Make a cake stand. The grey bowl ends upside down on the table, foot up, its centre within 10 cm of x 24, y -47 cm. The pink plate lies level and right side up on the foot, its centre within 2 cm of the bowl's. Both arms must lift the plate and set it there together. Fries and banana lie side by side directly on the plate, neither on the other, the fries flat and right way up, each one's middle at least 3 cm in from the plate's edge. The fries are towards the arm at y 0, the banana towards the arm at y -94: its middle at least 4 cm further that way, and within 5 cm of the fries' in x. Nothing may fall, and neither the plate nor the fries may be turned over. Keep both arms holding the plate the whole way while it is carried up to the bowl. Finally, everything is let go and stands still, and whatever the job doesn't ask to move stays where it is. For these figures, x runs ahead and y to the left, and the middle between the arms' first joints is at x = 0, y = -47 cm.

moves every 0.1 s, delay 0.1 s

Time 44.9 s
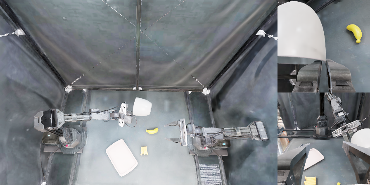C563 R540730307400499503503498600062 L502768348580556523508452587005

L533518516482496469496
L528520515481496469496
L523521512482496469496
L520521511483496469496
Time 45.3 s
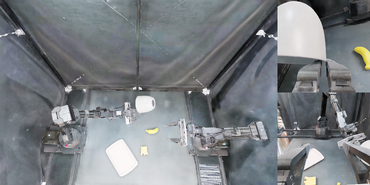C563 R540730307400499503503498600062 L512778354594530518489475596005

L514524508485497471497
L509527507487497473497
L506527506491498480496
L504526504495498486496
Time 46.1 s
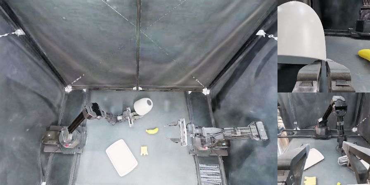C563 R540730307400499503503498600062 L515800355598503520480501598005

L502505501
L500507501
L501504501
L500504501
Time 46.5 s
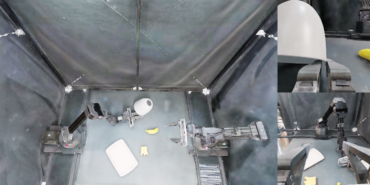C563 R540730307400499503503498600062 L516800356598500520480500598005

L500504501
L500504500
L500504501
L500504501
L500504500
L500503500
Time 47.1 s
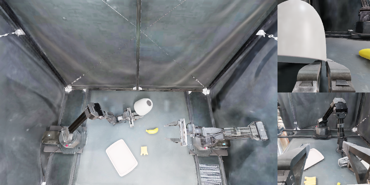C563 R540730307400499503503498600062 L516801356598500520480500598005

L500503500
hold
L499502500
hold
L499502500
hold
L499502500
L499502499
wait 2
L500502500499500501516
L499502500499500501516
L500500499500500500512
L498500502
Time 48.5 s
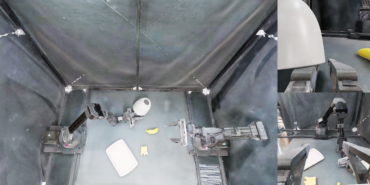C563 R540730307400499503503498600062 L516801355598501519481502598019

L498500503
L498500503
L499500503
L498500503
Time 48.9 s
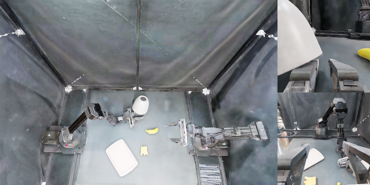C563 R540730307400499503503498600062 L516801355598501519481502598019

L497500504
L494502502500499505500
L491504502499499510500
L486505500498499514500
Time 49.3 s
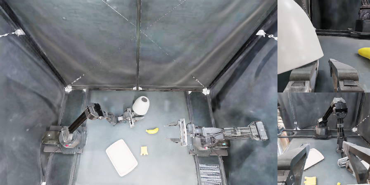C563 R540730307400499503503498600062 L515803355598507519481501598020

L482504499497499516500
L480503498497500515500
L480501498498500513500
L479499497498500510500
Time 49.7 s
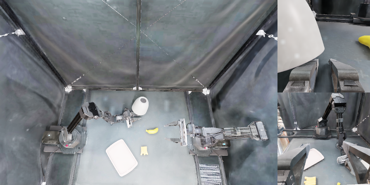C563 R540730307400499503503498600062 L509806354595526519479501598020

L479499496499500508500
L478499495500501505500
L478498495500501503500
L478498495500501503500
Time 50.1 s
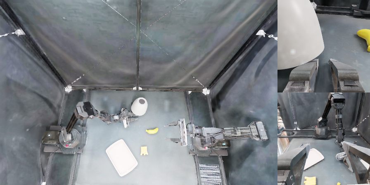C563 R540730307400499503503498600062 L503806353592534519479502598020

L478497495500500503500
L478495495500500505500
L479492495500501506500
L478485494499501509510
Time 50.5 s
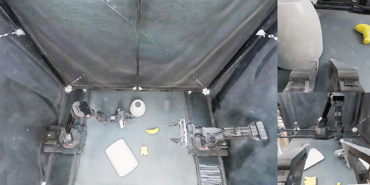C563 R540730307400499503503498600062 L495806352590540519479502598020

L477478494499501511510
L482474496499501509506
L486475497500501507500
L493483499501501503500
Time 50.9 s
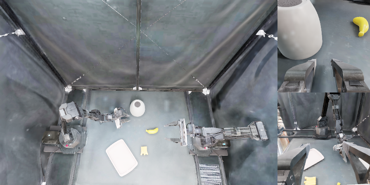C563 R540730307400499503503498600062 L488801350583554517479502598030

L498488499
L501491500
L502491501
L502492501
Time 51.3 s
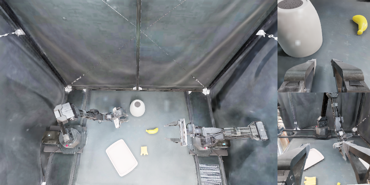C563 R540730307400499503503498600062 L486800350582556516479502598030

L503491501502500497500
L502493501
L501496499
L502497498
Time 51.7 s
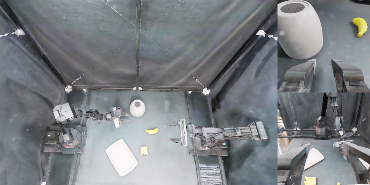C563 R540730307400499503503498600062 L487799350583553517479501598030

L501499498
hold
hold
hold
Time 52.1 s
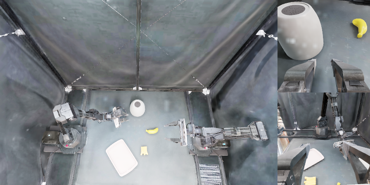C563 R540730307400499503503498600062 L487798350583553518479501598030

hold
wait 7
R496493497501499498500 L499497499499499502500
R492487494503498495500 L499494499498497502500
R482499484506494484493 L495488493495494505500
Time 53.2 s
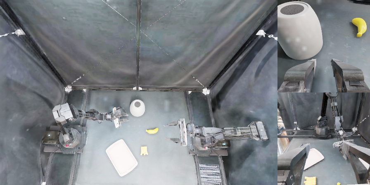C563 R539728307400502502502497600062 L487798350582555518478501598030

R475516475509490473493 L492484488492492507500
R468533466511488465494 L485483478490491508505
R465541461512486463500 L480485471488491509505
R464545459513487465500 L477489465487492510500
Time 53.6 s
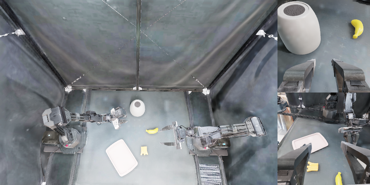C563 R528738296409540492486488598054 L482792343575564519468508594034

R464543459512488468500 L475493463486494511500
R464540460512489472495 L474496461486495511500
R465539461512490474495 L473499461486496511500
R466538461513490477495 L474501461486497512500
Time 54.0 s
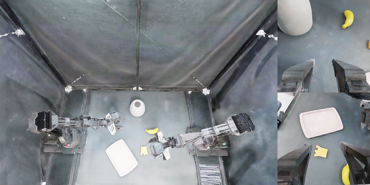C563 R515756282433573489467483593050 L473789329565575513461519590034

R466538462513490478500 L475502460486498513500
R466536462513491480500 L477503460485497514506
R466535463514492482500 L479503460485497516506
R470537465514493483495 L481505461484497519505
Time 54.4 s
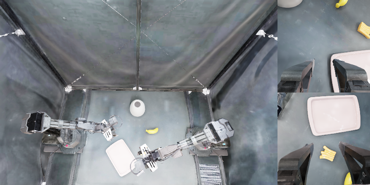C563 R502773270457590497452480586048 L463790315551586500454527584039

R474539468515494483495 L482507463484496522500
R482542475514495483494 L483513467486495524500
R488543481514496484500 L483519470487496525500
R494532489510497489500 L487518478492498520500
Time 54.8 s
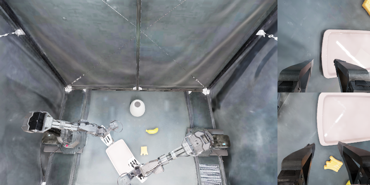C563 R495793261480597512442479579040 L456794302525596486442527577041

R498521493506498493500 L493514487495499514500
R498503496502499498500 L499507493498499508500
R498492497 L502502498499499503500
R497485496 L503500500
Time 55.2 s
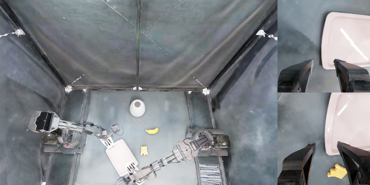C563 R495803260489598518440479577040 L453797299514597482439523576041

R498484497 L503500501
R498484497 L502501501
R498484497 L503500501
R498484497 L502500501
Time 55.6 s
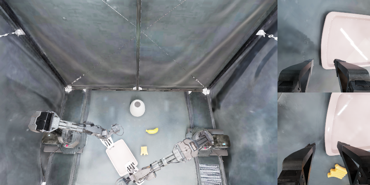C563 R495803260489598518440479577040 L453797299514597482439523576041

R498485498 L502500501
R498490499
R499494499
R499498500
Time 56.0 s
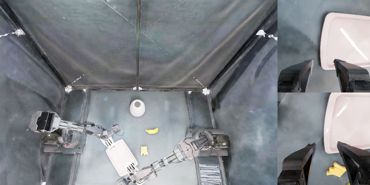C563 R494799259486598517440478577040 L454797299514597482439523576041

hold
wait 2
R499503501 L500503500
R499506501 L501507499
R497512502 L502513497
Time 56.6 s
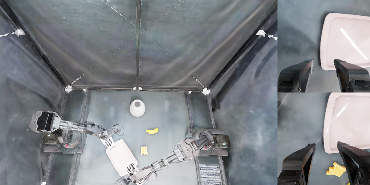C563 R494799259486598517440478577040 L454798299514597482438523575041

R496520505 L502518495
R497524506 L500519495
R499527508502501497500 L496519494
R501524508502501497500 L495514495
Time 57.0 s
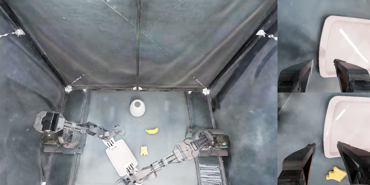C563 R492802258484597516439478576040 L456804298515597482437523574041

R501520508502501497500 L495510496
R500516508 L494506497
R501514508 L494504497
R501512508 L494503497
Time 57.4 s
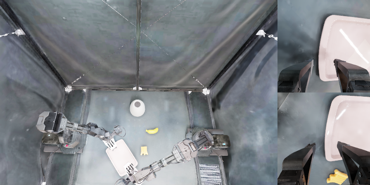C563 R492804259485597516439478576040 L456805298515597482437523574041

R500511508 L494503498
R500511507 L494503497
R501511508 L495502498
R500508506 L497501499
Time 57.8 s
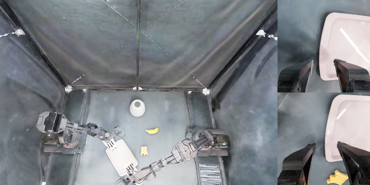C563 R492806259486597517439478576040 L455806297514597482438523575041

R500506505
R501504502
hold
hold
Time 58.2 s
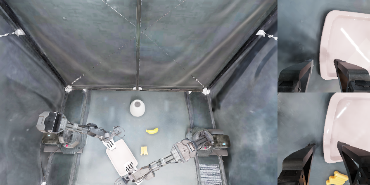C563 R492807260486598517439478576040 L455806297514597482438522575041

hold
R501504500 L501502500
R501506500 L501504500
R500505500500500500460 L500504500500500501460
R500503500500500500460 L499503500500500501460
R501502501500500500475 L499502500500500501474
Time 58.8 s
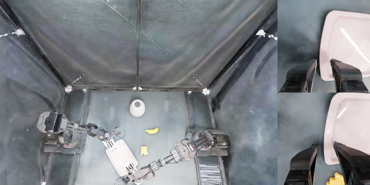C563 R492808260486598517439478576014 L455807297514597482438522575013

R502502501500500500487 L500501500500500501489
R501501501500500500487 L500501500500500500489
R501502501500500500487 L500501500500500501489
R501502500
hold
hold
R502502500
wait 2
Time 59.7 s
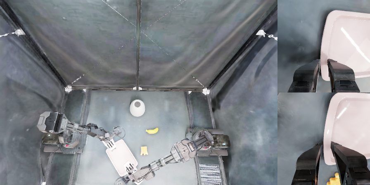C563 R492808260486598517440478577013 L455807297513597482438522575013

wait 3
R501502500
R501502501
hold
R501502501
hold
R501502501
R502502500
hold
hold
R501496501 L503494500
R501491501 L505488500500500499490
R503476506500499500490 L507474504500499498490
R505462512500497501490 L508460510500498497490
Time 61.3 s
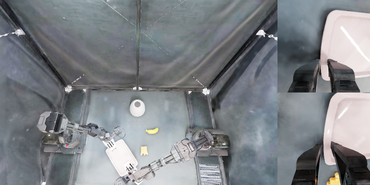C563 R493807261486597518439478576013 L455805297511598482437521575013

R510451527499494501490 L510450520500495496490
R514448539499492500490 L511447529500492496490
R517452552500490501490 L512450538501489496490
R520457559500489501490 L513455543501488497490
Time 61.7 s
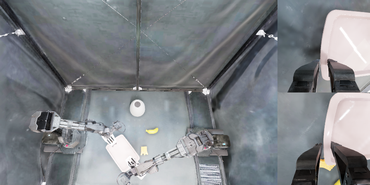C563 R498791272486598516432478570013 L457790305513598483432521570013

R521464564500488501490 L514461546501487497490
R522467566500487502490 L516464548500486497490
R521471569499487502490 L516467549501486496490
R522475570499487502490 L517470550501486496490
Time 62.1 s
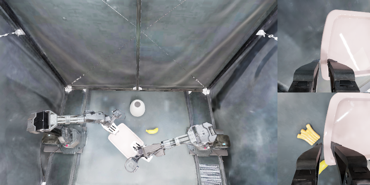C563 R506781295484598513422479558013 L461779321516598486421521558013

R521479570500487502490 L519474550501486496490
R520480570500486502490 L519476550501486496490
R519483570500486502490 L520479549501485496490
R519485570500486502490 L520481550501485496490
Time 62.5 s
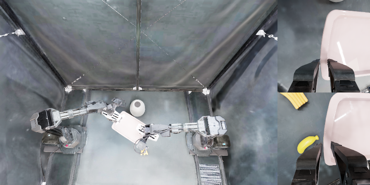C563 R515775321482598510412480544013 L465773339518598489412521543013

R516485570500487503490 L521483549501485496490
R515486571500486503490 L521485548501486497490
R514490570500486503490 L521490546501486497490
R514493570500487503490 L518494546501486498490
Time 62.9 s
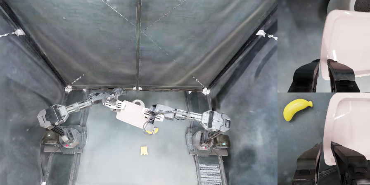C563 R524772348480598507406479527013 L472771356520598493406522526013

R512503561499488502490 L515503540500487499490
R510510553498490501490 L512510534500489500490
R505514535499493501490 L508514523500493500490
R500515521499496501490 L505514516501496499490
